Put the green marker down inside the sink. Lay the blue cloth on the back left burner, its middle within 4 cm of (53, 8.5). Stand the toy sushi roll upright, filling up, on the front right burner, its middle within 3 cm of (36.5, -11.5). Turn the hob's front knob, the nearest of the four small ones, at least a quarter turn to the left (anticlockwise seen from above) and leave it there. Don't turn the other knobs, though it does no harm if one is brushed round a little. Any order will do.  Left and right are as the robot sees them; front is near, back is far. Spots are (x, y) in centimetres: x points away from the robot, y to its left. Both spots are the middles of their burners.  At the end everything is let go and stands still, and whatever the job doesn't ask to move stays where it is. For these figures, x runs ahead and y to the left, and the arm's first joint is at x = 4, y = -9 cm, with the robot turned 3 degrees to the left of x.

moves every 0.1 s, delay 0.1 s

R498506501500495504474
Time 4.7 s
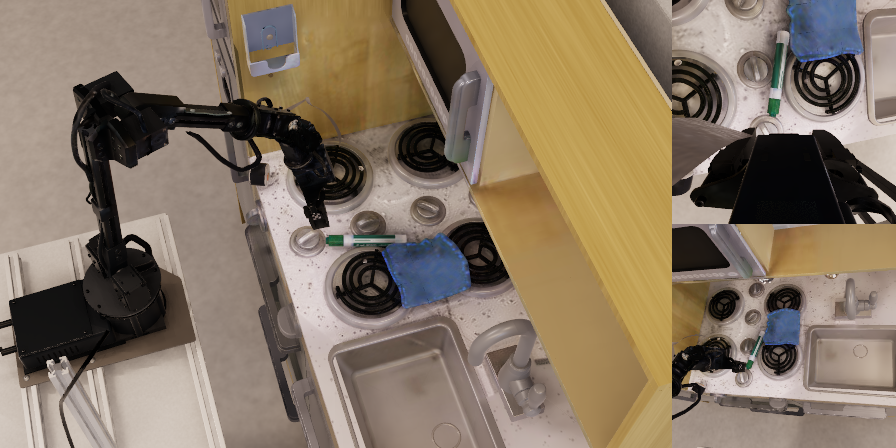C556 R491774440525596488486516598050

R499512501500491507474
R496521503501483511485
R493530503502476515500
R492532502503477515500
R494532501503480513500
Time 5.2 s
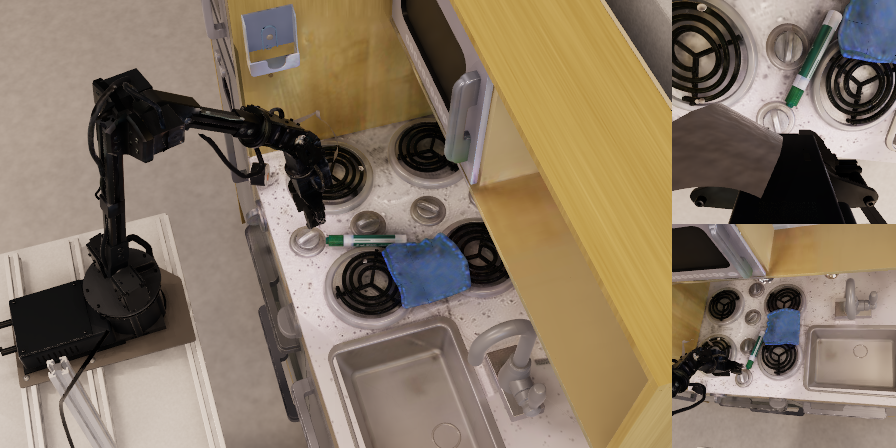C556 R487782442511599495452509587025

R496529499502488508500
R497527497501495505500
R499519498
R501513497
R502507498500502500475
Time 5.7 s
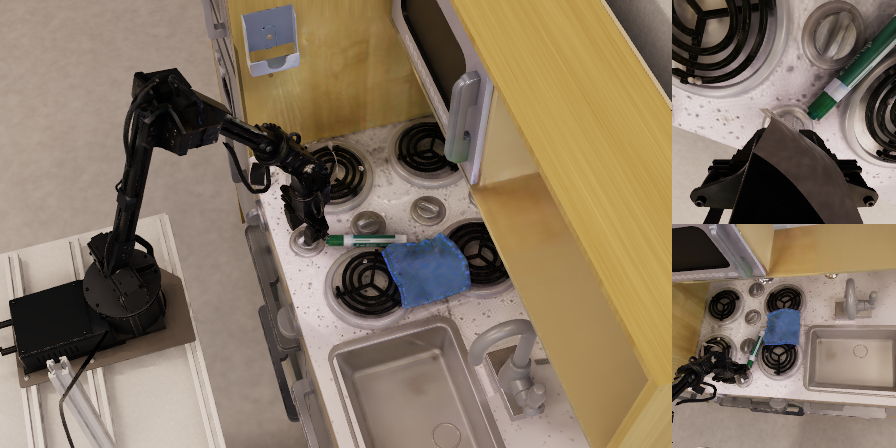C556 R485793443501600500435501576025

R501504498500502500475
R501502499500502500488
R501502499500502501493
R501502499500501500493
R501502499500501500493
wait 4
R500501500500491500493
R500501501500481500493
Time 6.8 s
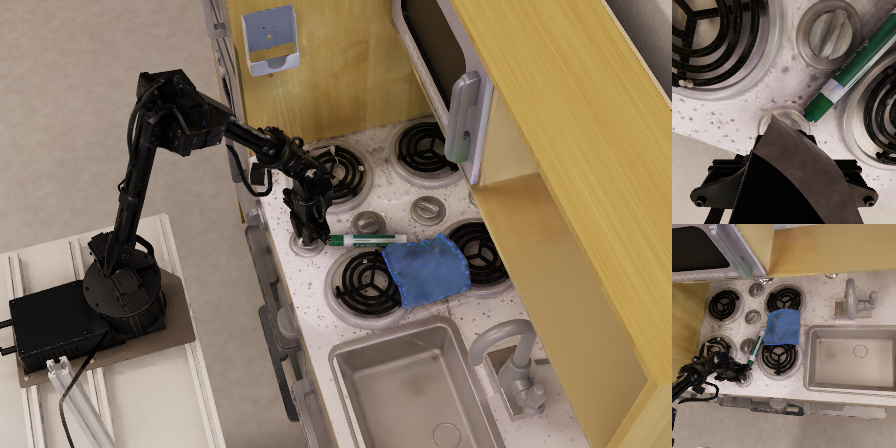C556 R486794442501600500435501576008

R500501500500465500493
R500501500500453500493
R500501500500450500493
R500501500500447500493
R500501500500447500493
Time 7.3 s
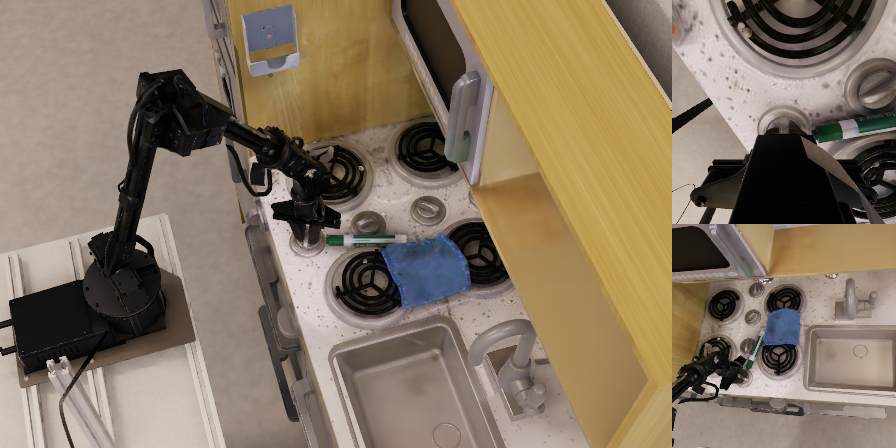C556 R486794442500600500400500509008

R501500500500447500493
R500501500500448500493
R500501500500450500493
R500501500500463500493
R500501500500475500493
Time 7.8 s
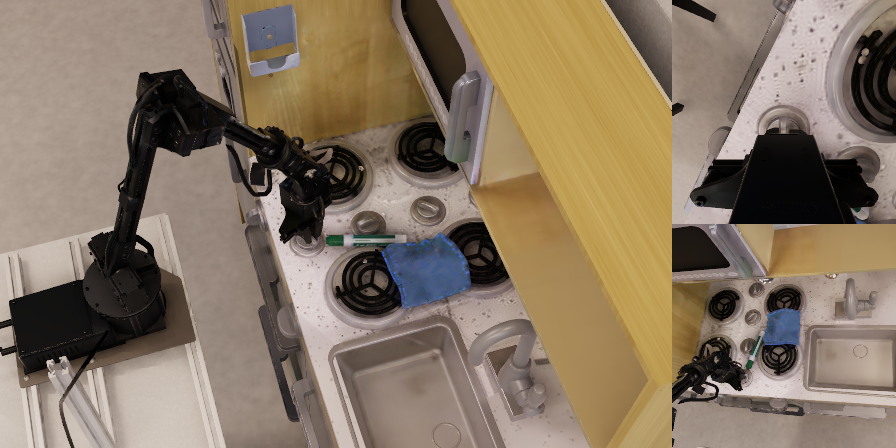C556 R486794441500600501435500424008

R500501500500487500514
R500501500500496500513
R500501500500499500510
hold
R501498500
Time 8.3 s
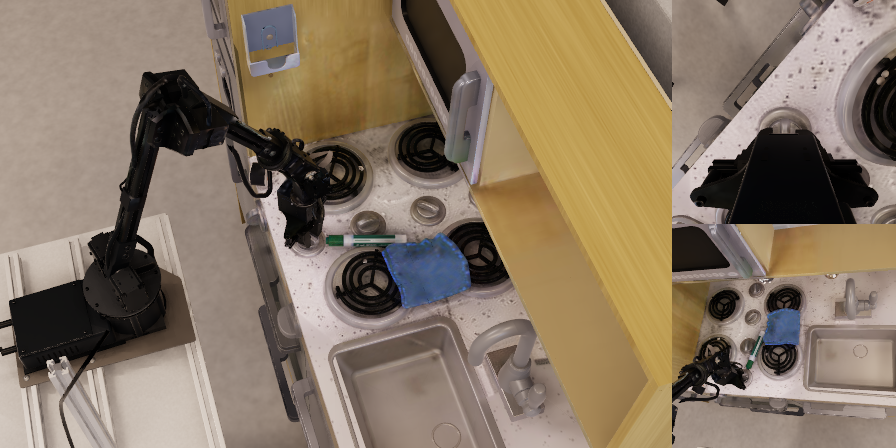C556 R486795441499600500448499415019

R501498501
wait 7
R501493501
R503485501500499499500
R509482501501491498511
R513481500501482499511
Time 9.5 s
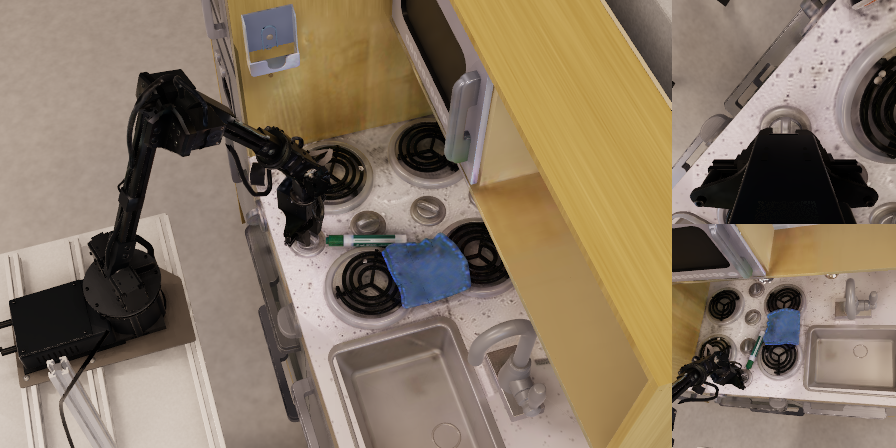C556 R486793441499600500451499413021

R519488498500474499506
R524495496500468500500
R521498495500475500500
R516499495499483500500
R507501496499492501500
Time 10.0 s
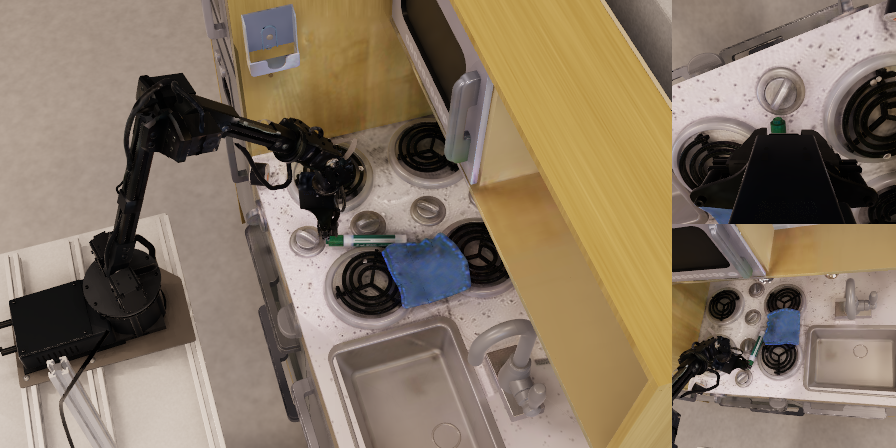C556 R495787441501600501497501400029

R503501499
R501501498
R501501498
R501501498
R501501498
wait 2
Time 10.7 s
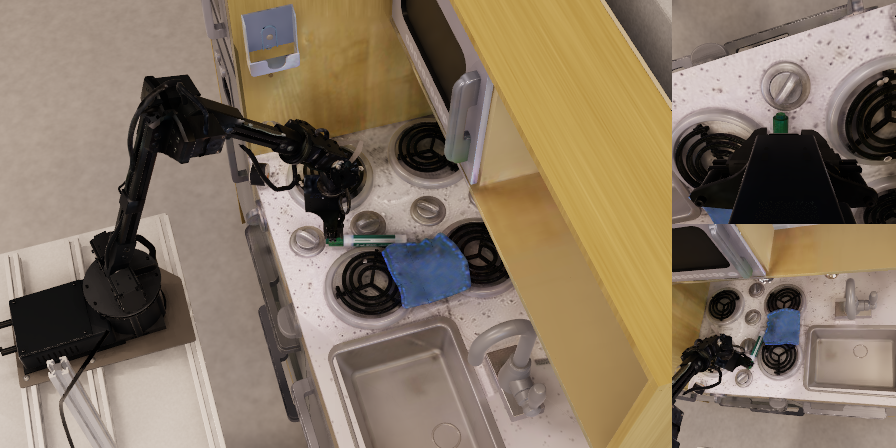C556 R496788441500600501501501400029

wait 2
R500505500
R499510500
R499519500
R499524500
R499522500
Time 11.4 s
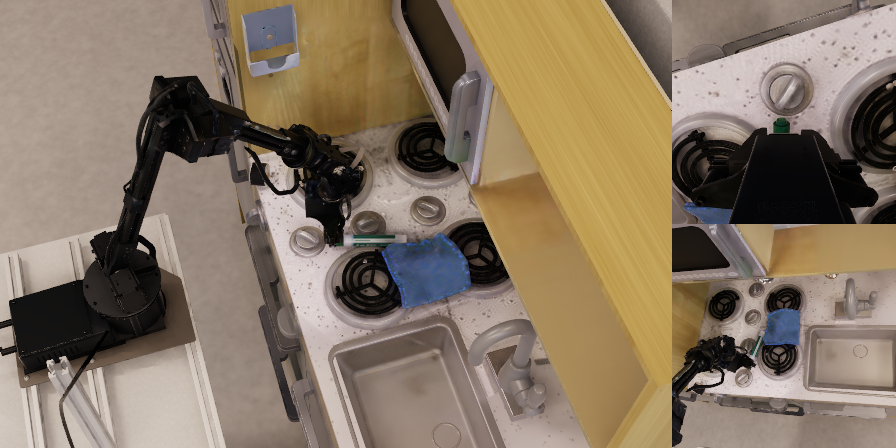C556 R496792441499600500500500400029

R499516499
R499508500500500499470
R499503500500500499470
R500500500500501500483
R500500500500500500484
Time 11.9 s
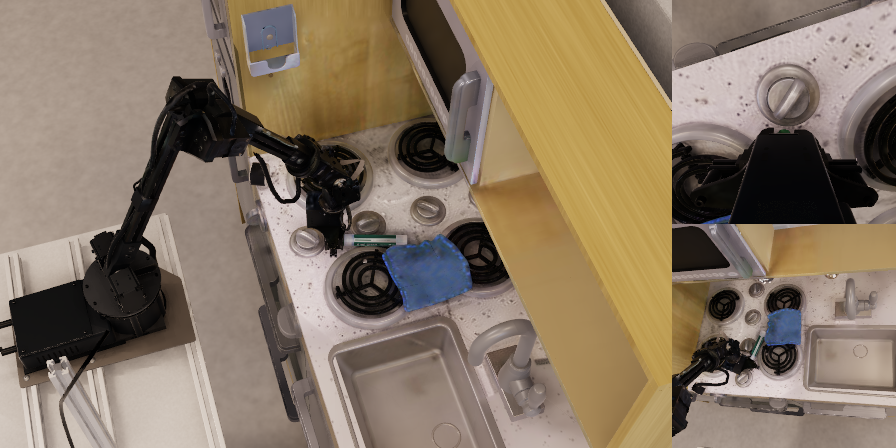C556 R496797440499600500500500400017

R499501500500500500484
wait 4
R500491500
R501482501
R503471501501501499490
R506462500501503498490
R514470487501516498490
R523481475501529499490
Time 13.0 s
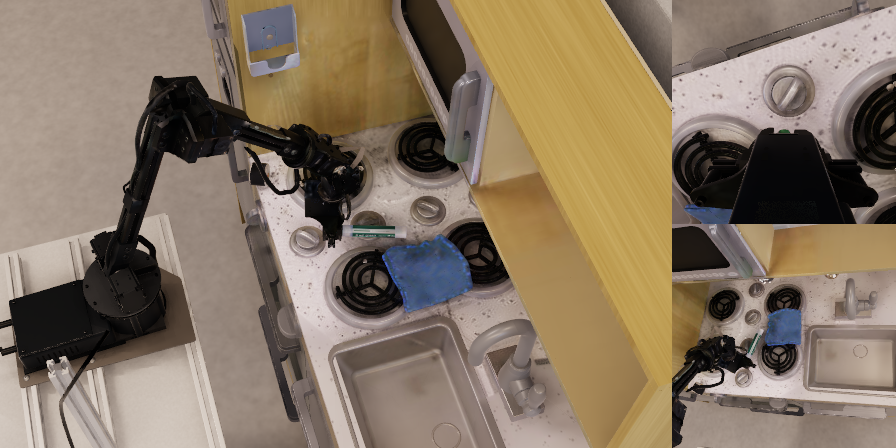C556 R496789440498600500496500400017

R532493456500543500490
R537500445500552500490
R534504437501554500490
R528506432501554501490
R521506431501553501490
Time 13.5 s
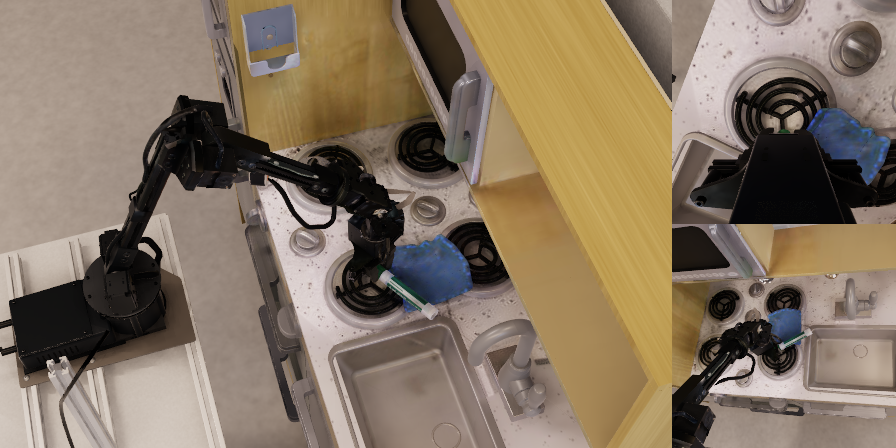C556 R511786418501600501426501433017

R517507432501551501490
R511516442501540501490
R507526453501530500490
R503539472501516500490
R502547484501506500490
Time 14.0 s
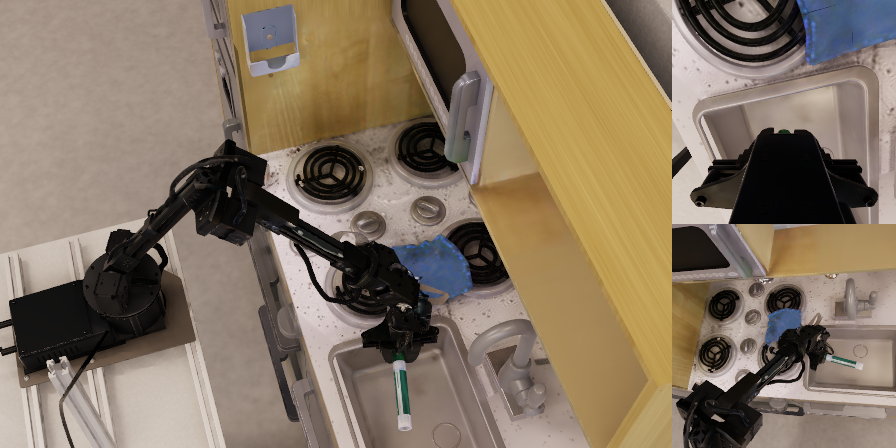C556 R517795391500600502400500496017

R500547493
R500542495
R500527496
R500516497
R501506498500501500516
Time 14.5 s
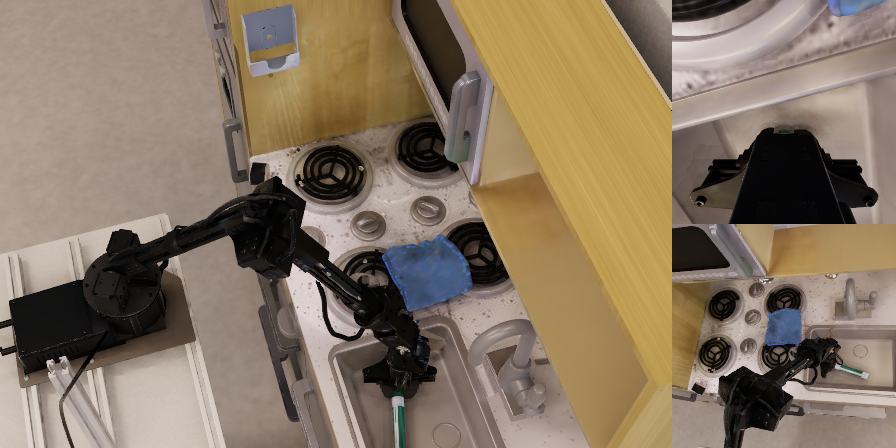C556 R517813388499600502400499499017

R502501499500500500516
R501500500500500500513
R501499499
hold
hold
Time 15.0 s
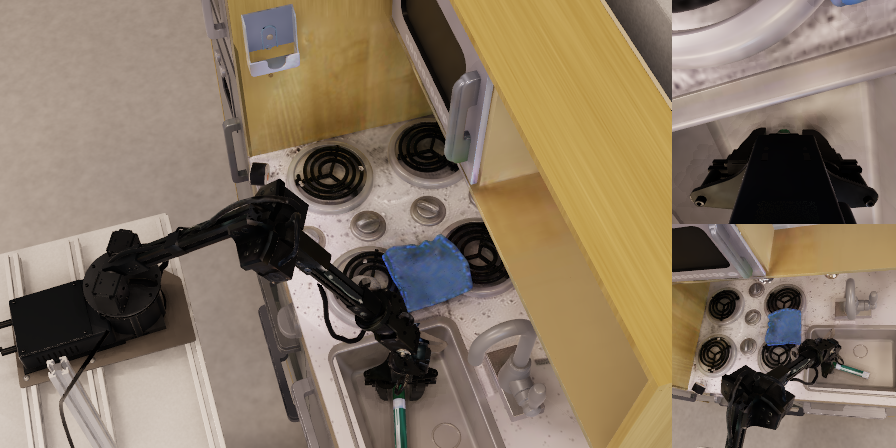C556 R518814388499600502400500499031

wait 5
R500489502
R499479505
R499462510499501500500
R500446515499503500500
R507443526496513498500
R513448536494521497500
R513455545493524496500
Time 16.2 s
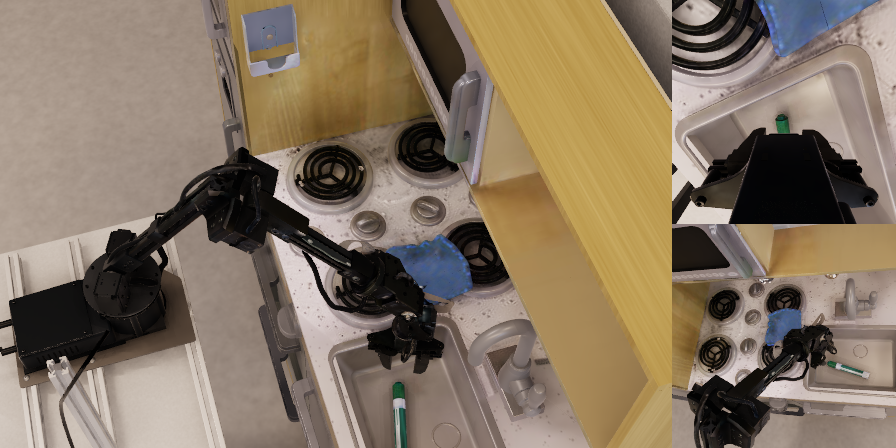C556 R519795393500600500402500519031

R513457549491527494500
R510469549491528492500
R508480550492528490500
R505498550494527489500
R505510550496526487500
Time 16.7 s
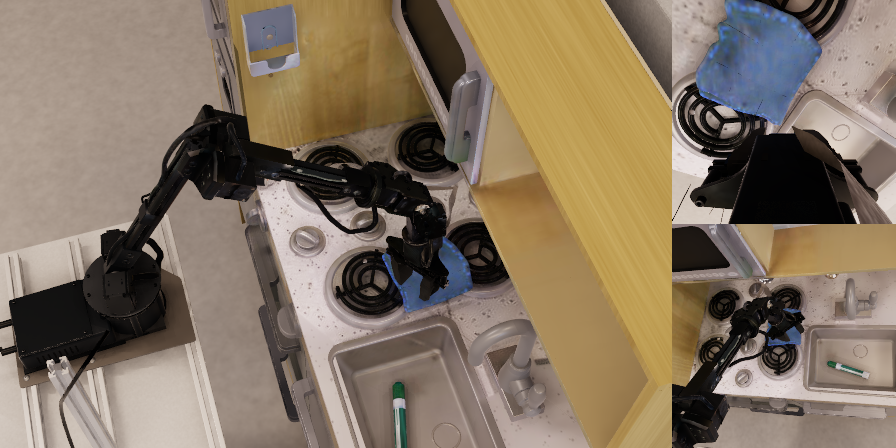C556 R524780415507599485430516570031

R501516551497526486500
R498521552499525485500
R496518542500517488500
R496513533500509492500
R498506517500504496500
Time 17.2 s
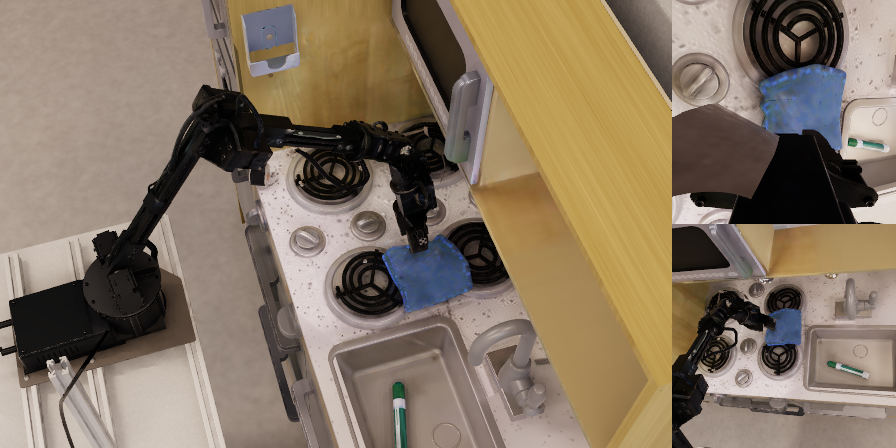C556 R524786435519595475474529592031

R499502507
hold
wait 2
R502505499
R503509496
R502517495
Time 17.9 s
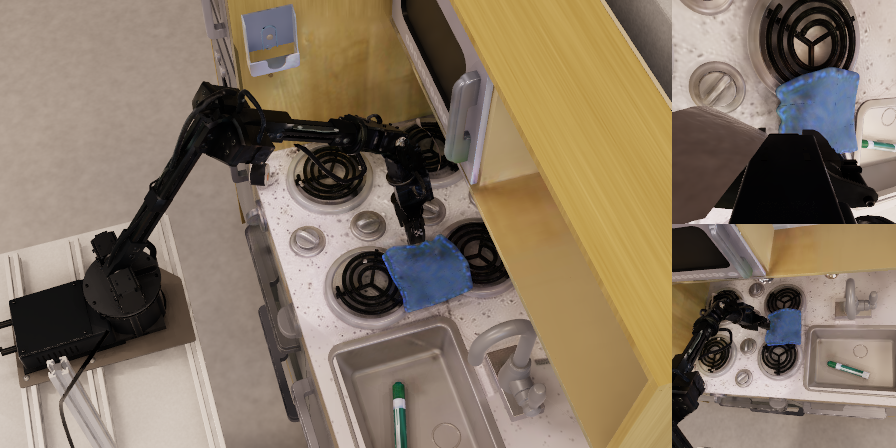C556 R524788439522595476476529593031

R502523495
R501521495
R501516496
R501507498499501500468
R500503498499500500468
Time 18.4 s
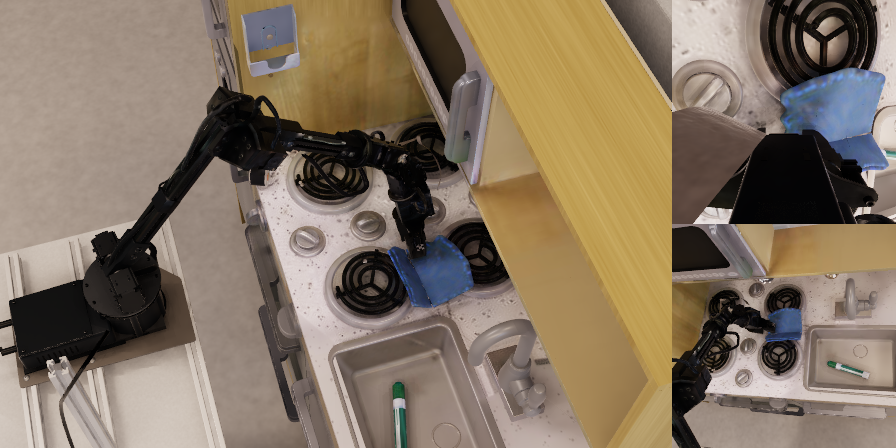C556 R525796438521594475476530593025

R500501498500500500482
R500501499500500500491
R500500499500500500491
R500501499500500501491
hold
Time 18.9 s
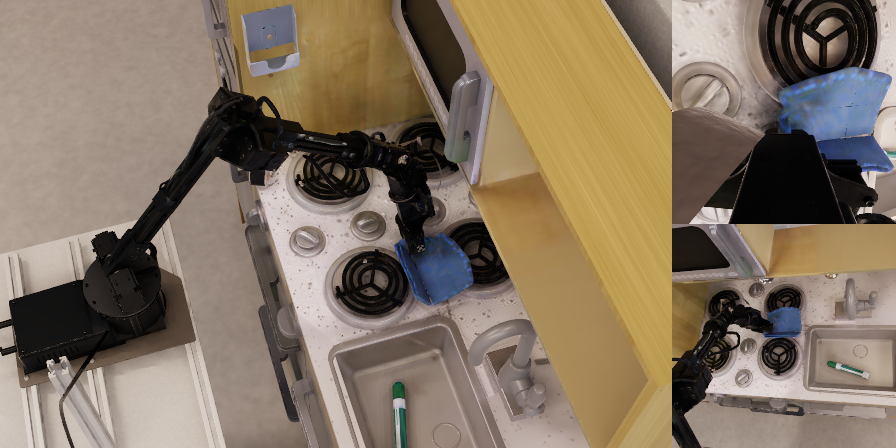C556 R525796438522594475477530593010

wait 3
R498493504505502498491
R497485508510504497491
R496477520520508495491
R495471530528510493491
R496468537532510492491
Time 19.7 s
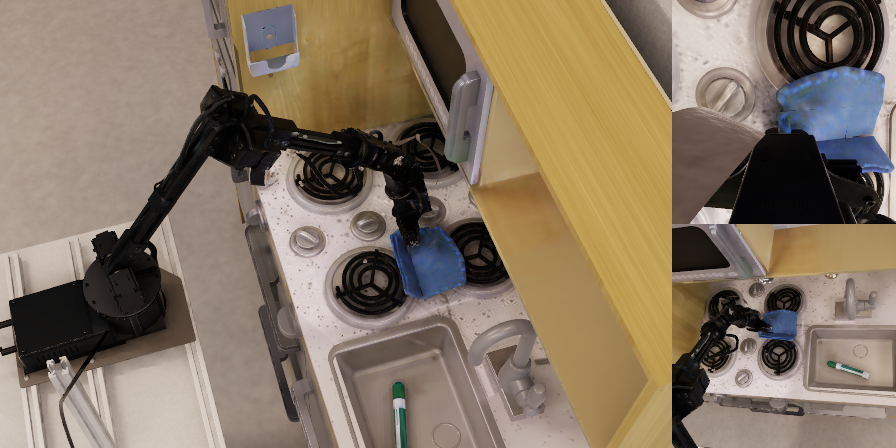C556 R524793443524597492486512598010

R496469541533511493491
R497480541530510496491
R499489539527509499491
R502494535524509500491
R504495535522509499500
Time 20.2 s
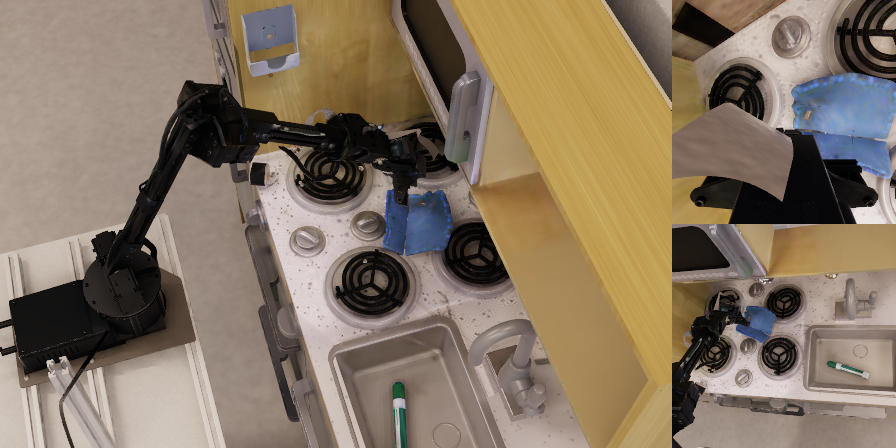C556 R525782461534586538506458591000

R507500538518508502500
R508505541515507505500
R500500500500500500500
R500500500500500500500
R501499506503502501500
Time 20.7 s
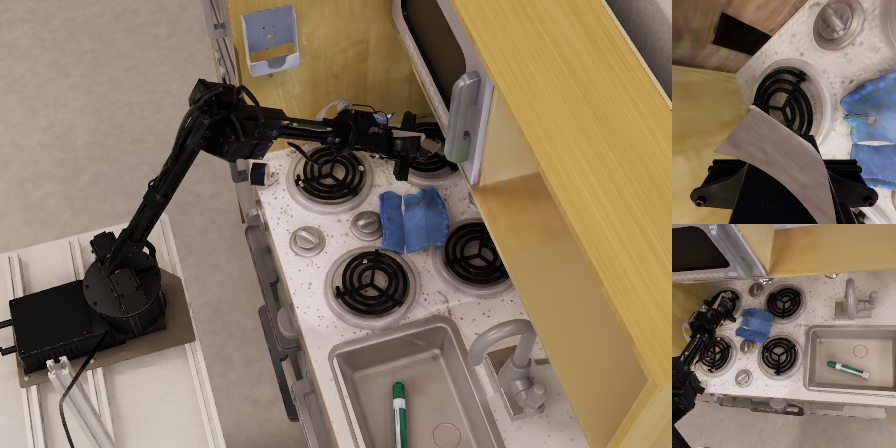C556 R527783473536578551515441579000

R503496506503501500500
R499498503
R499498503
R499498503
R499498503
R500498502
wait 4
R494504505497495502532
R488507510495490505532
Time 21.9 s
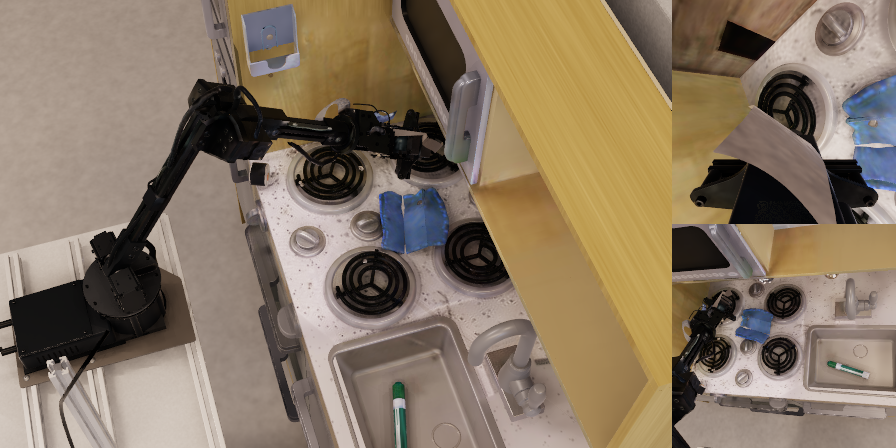C556 R528781473538576552516439578004

R481513508486482509523
R475519505478478512505
R480518494471481510500
R485516485466485507500
R496509476463491502500
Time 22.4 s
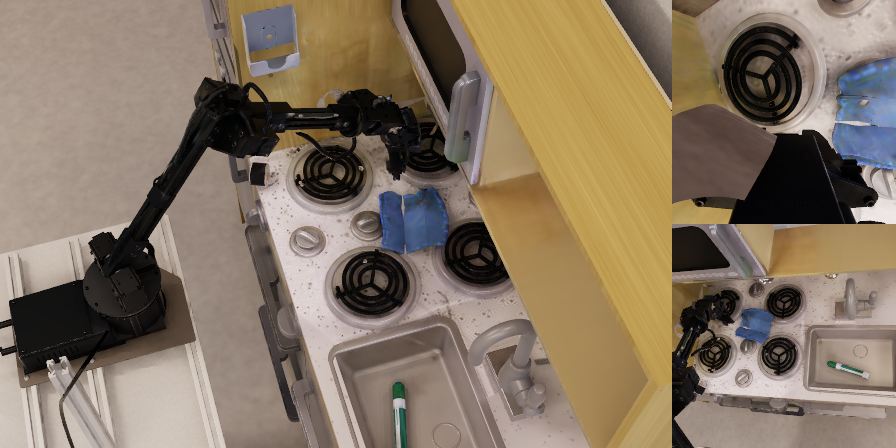C556 R520788472511595528501471596031

R503503470461496498500
R507503476470499495500
R508506484479500494500
R505516489489500497500
R502522493496500500500
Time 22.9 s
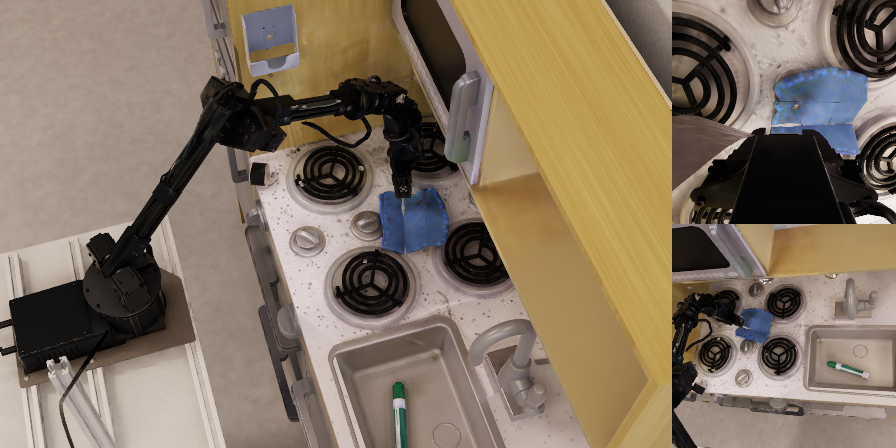C556 R522790460514597479498521598031

R501519494
R501513496
R502506498499499499469
R502502498499499499469
R501501498499499499482
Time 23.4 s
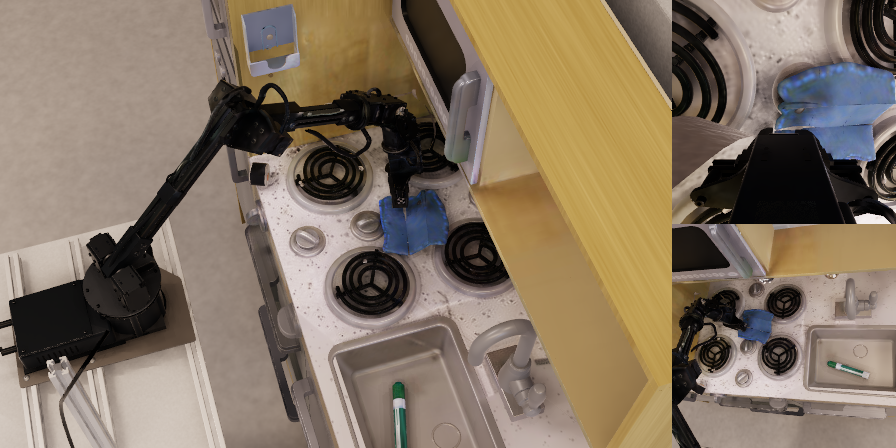C556 R521796460512597477497524597014

R501501497498500499491
R501501498498500499492
R501501498499499499492
hold
hold
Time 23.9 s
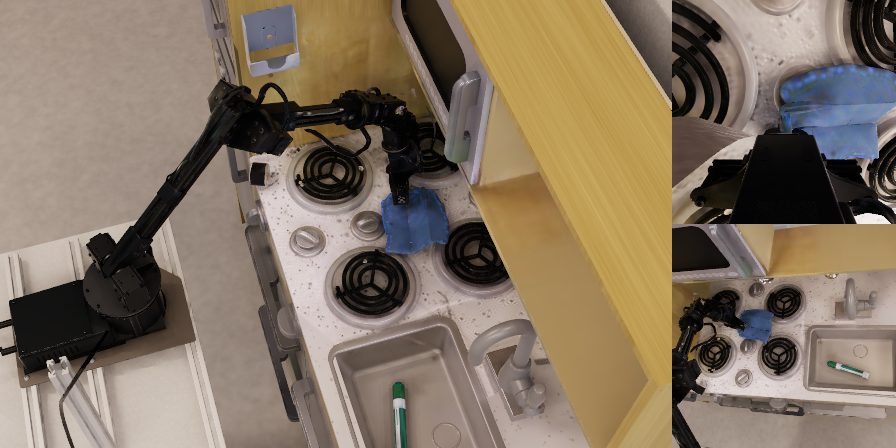C556 R522796460513596477497524597009

hold
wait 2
R501492503504501498492
R501484507509502496492
R500476516520505493492
R501469522530507490492
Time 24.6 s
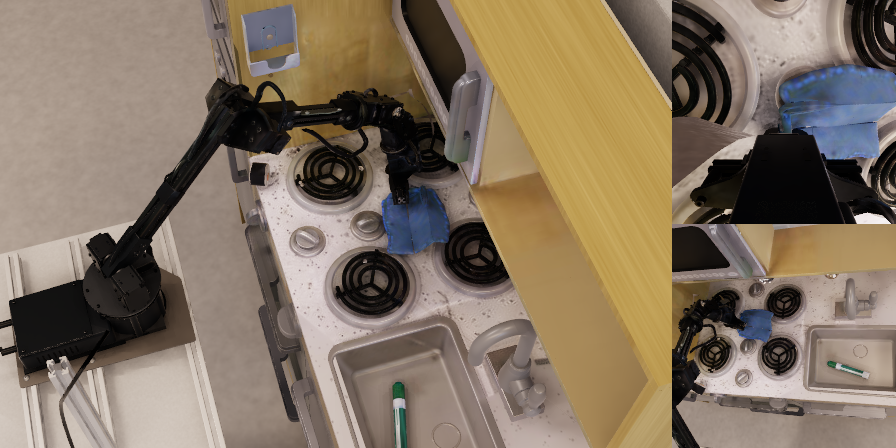C556 R522796461517597483498517598009

R503468525534508490492
R503471526535509491492
R504483523530508494492
R504493521526507498492
R510496520523507498492
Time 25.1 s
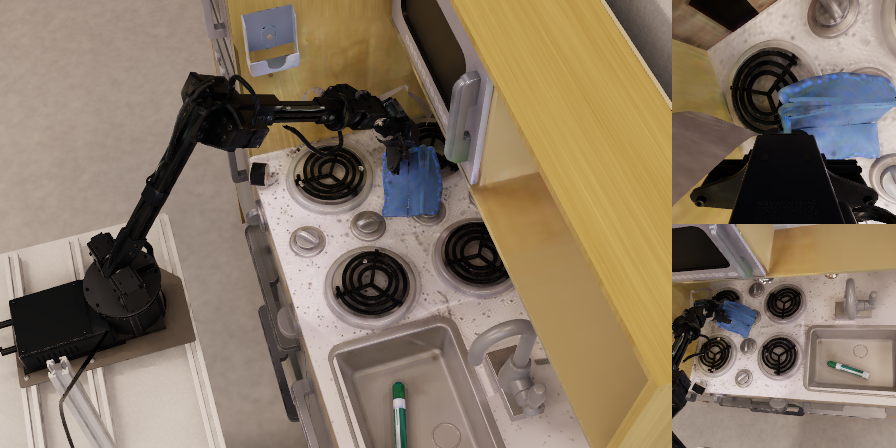C556 R523784475531588535510460591009

R516496518520509498492
R516500523516508501492
R514507529513505504492
R513511529508502504492
R513514527504501504492
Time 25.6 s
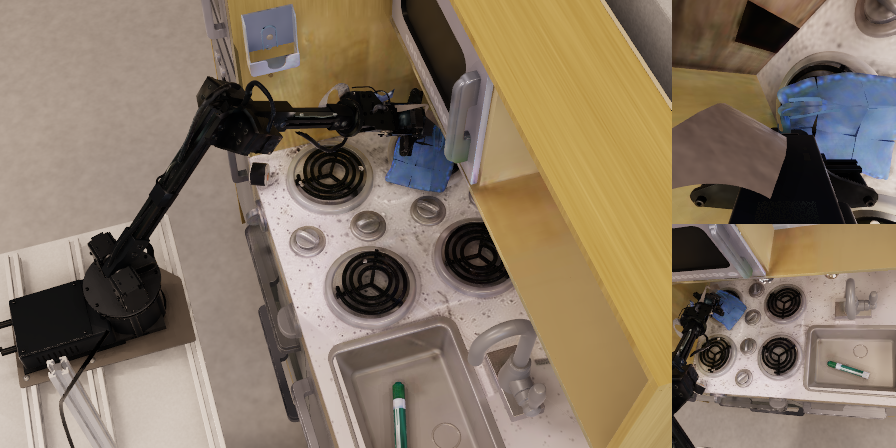C556 R531783486538574555520435573009

R508514520501500503492
R502512515
R499507509500499502516
R498503505500499502516
R497503503500499501512
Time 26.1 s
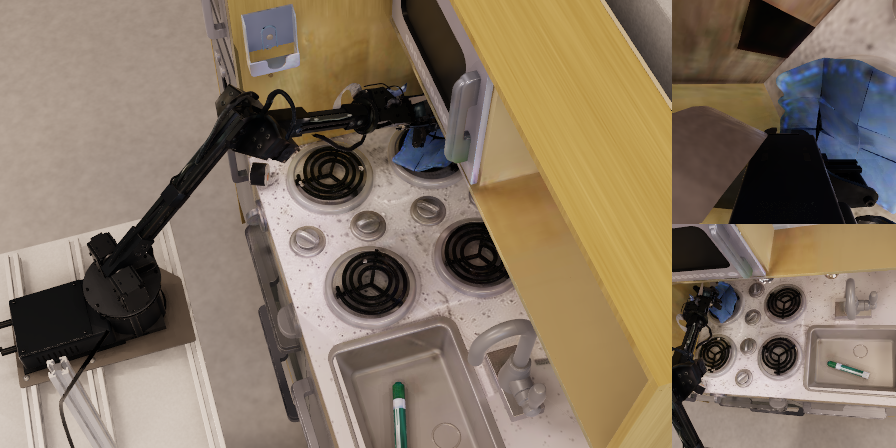C556 R535787492537574557523434571017

R498499503
R499498503
R498498503
R499498502
R499499502
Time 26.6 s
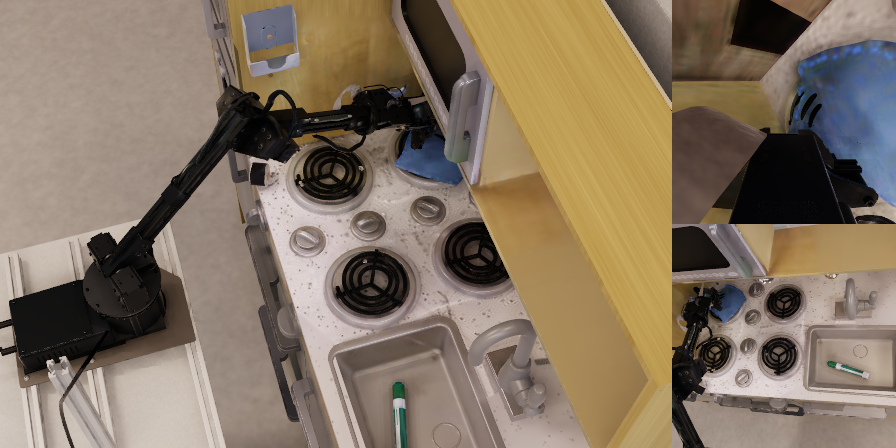C556 R535788493536574556524434572023

hold
hold
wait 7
R500492495
R499485491
R488485485499499503500
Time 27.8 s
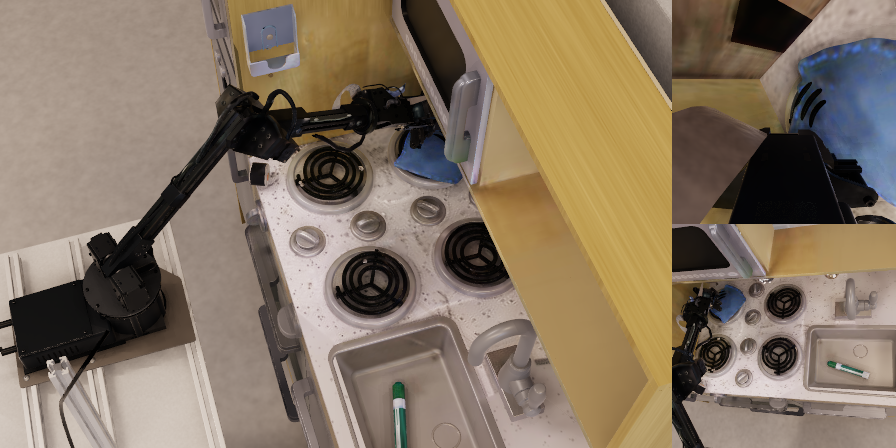C556 R534788493535575556523435572023

R479482483498497505500
R461491483494491512526
R448500483491487518526
R443505480490486520515
R442505476489486520500
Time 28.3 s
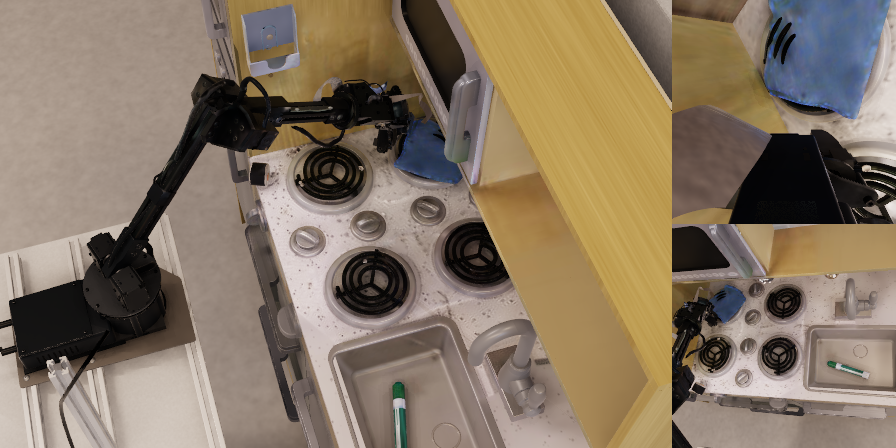C556 R516785486510584553525446580048

R442501473489486520500
R441498472489486520500
R443501472488486522500
R443507473486485525500
R457508480488487521500
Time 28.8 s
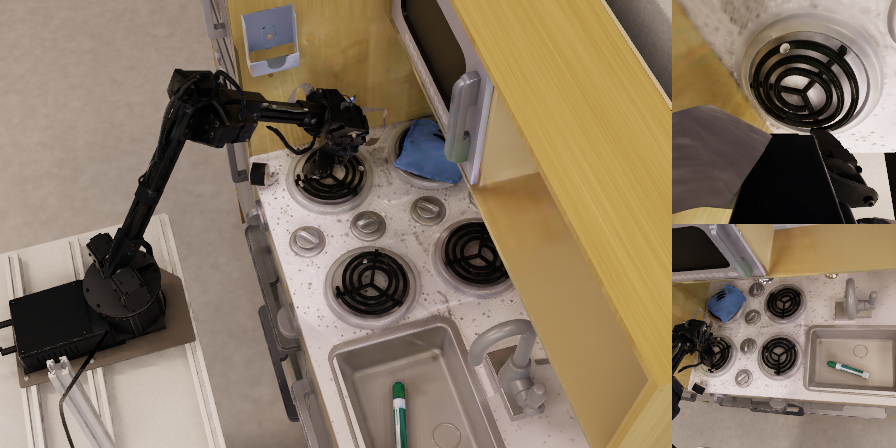C556 R486786473464587533519473594049

R471507488491490516500
R487504494495495508500
R495505496497498503500
R500502498
R500502498
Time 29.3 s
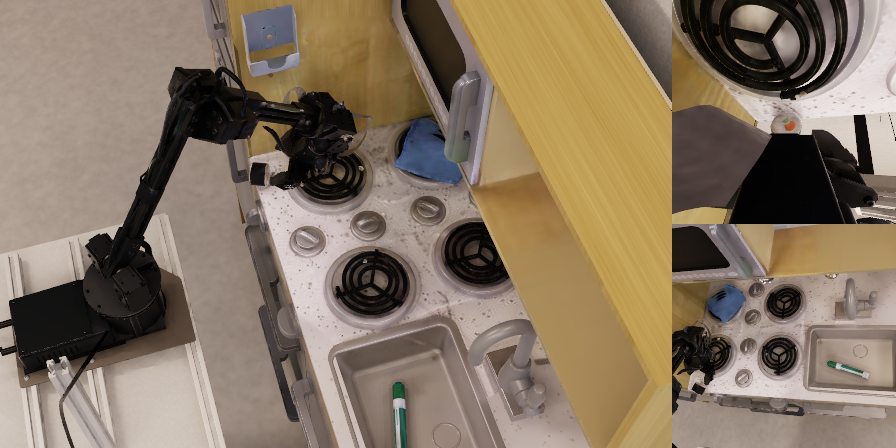C556 R476787469445581520512484598049

R500502498
R500502498
R500502498
hold
hold
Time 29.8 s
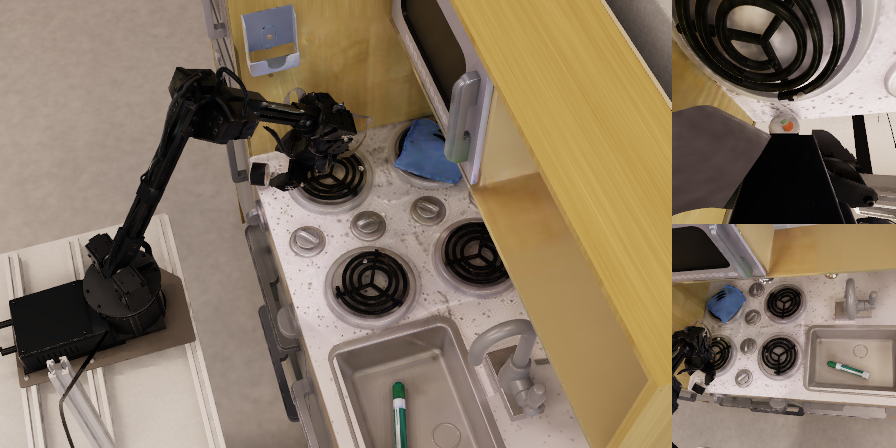C556 R475787468445581519511485598049

hold
R497504501
R494507502
R487513503
R483516504
R481515504
R484513505
R488510504
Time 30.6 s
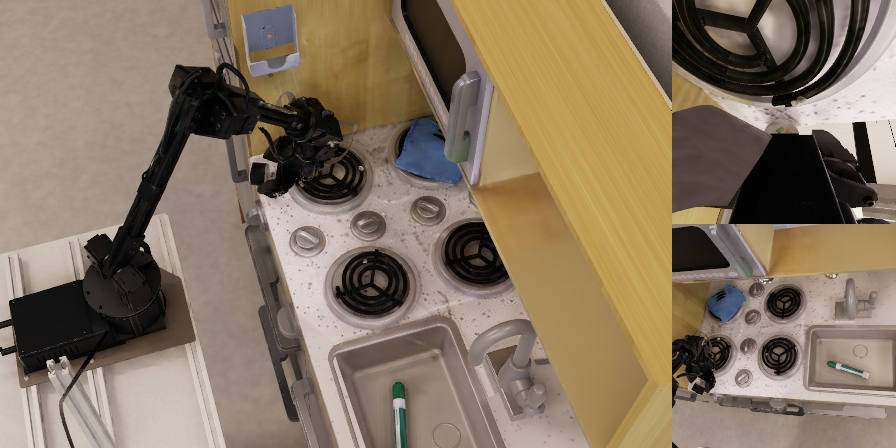C556 R470793469445582517510487599049

R492507502
R495503502501501500460
R497501502501501500460
R499500502501501500464
R499500501501501500469
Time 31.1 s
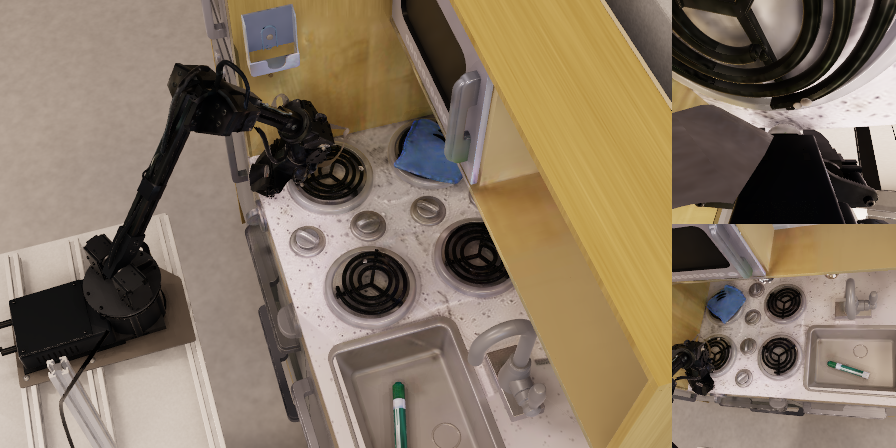C556 R467795470445582516510487599032

R499500501501501500469
R499500501501501500469
hold
hold
hold
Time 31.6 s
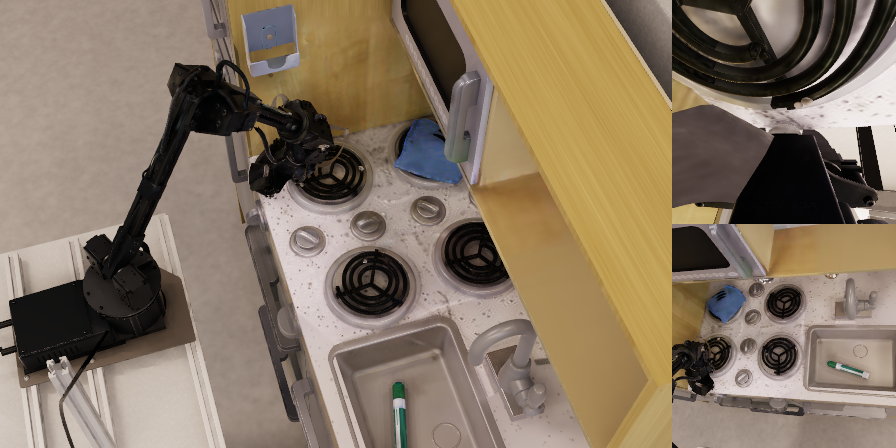C556 R467795470444581517511487598032

hold
R499492496
R499483492499500500490
R499485473486503498490
R503486459476506493490
R510492443464510485490
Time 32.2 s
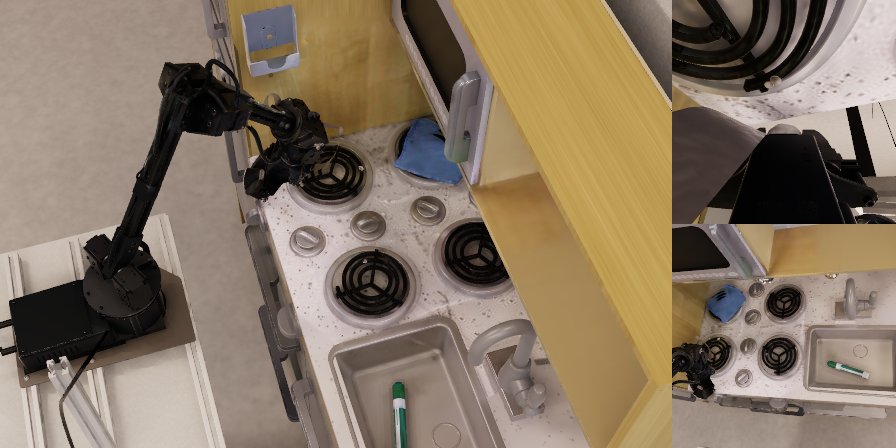C556 R466793464447585508514499599032

R519497434456513478490
R530495435458515470490
R536492439462515465490
R548490452469513459490
R558492461473510455490
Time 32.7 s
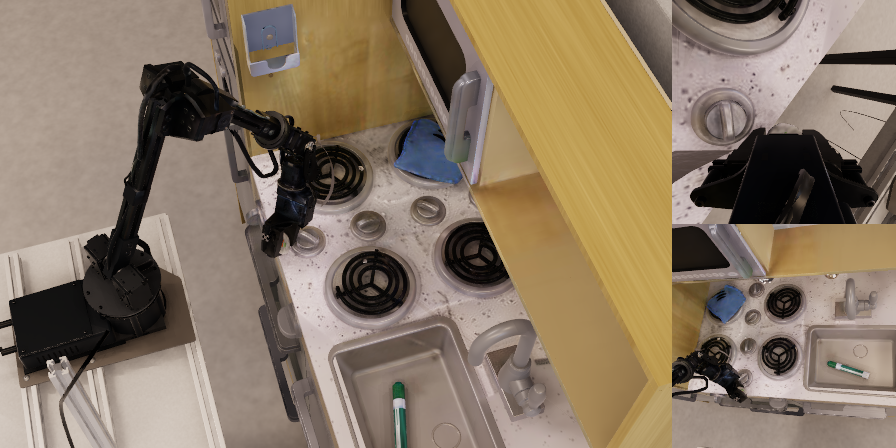C556 R479791432487586451552548571032

R563491473482507452490
R564490482489504450490
R550490490495501462490
R535493496499499474490
R519496498500500486490
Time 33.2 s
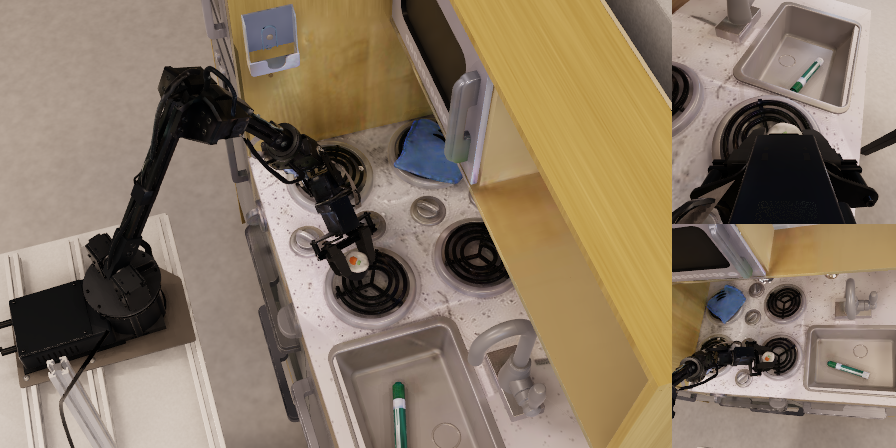C556 R506785422542561433582507557032

R508498498499501496490
R504499499
R503499498
R503499498
R503499498
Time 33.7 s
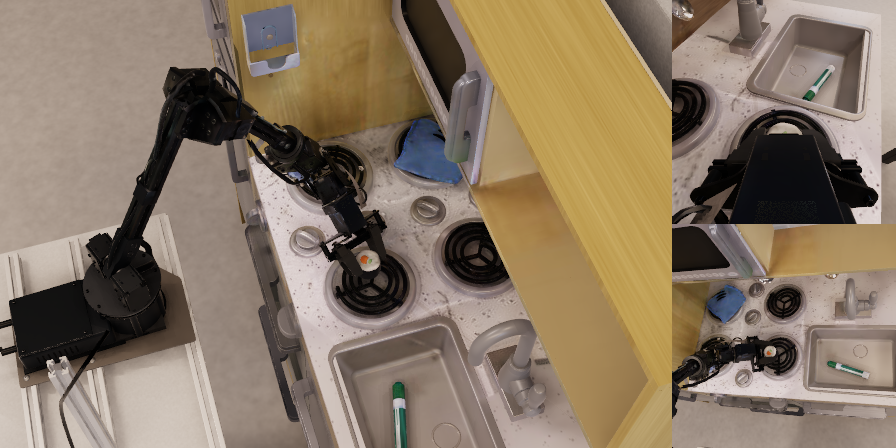C556 R509785423546558433582501558032

R503499499
R502499499
hold
hold
hold
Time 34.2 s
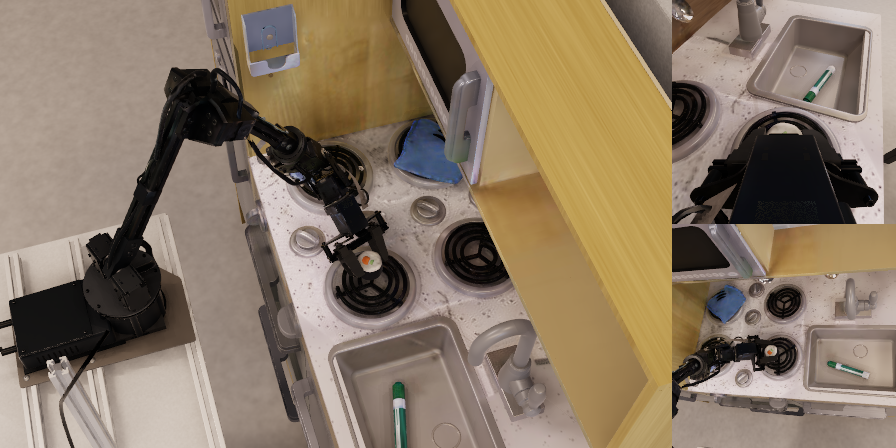C556 R510785422546558433582501557032

hold
R500502500
R500505500
R499510500
R499513500
R499512500
R499510500
